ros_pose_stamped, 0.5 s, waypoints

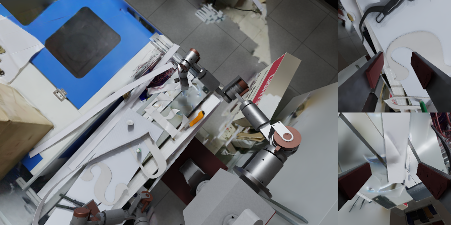R 577 -413 68, -1 -3 -100, 81 -59 1, 73. L 385 518 104, 0 0 -100, 98 -21 0, 44. Camera 365 -59 1271, 11 -11 -99, -72 -69 0
right_pose: {position: {x: 0.5771, y: -0.4126, z: 0.0683}, orientation: {x: 0.892, y: 0.452, z: -0.013, w: 0.010}}
right_gripper: {position: 0.0733}
left_pose: {position: {x: 0.3850, y: 0.5176, z: 0.1036}, orientation: {x: 0.779, y: 0.627, z: -0.001, w: 0.001}}
left_gripper: {position: 0.0440}

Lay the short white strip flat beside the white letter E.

right_pose: {position: {x: 0.5788, y: -0.4152, z: 0.0437}, orientation: {x: 0.889, y: 0.457, z: -0.012, w: 0.005}}
right_gripper: {position: 0.0723}
left_pose: {position: {x: 0.3850, y: 0.5177, z: 0.1036}, orientation: {x: 0.779, y: 0.627, z: -0.001, w: 0.001}}
left_gripper: {position: 0.0445}
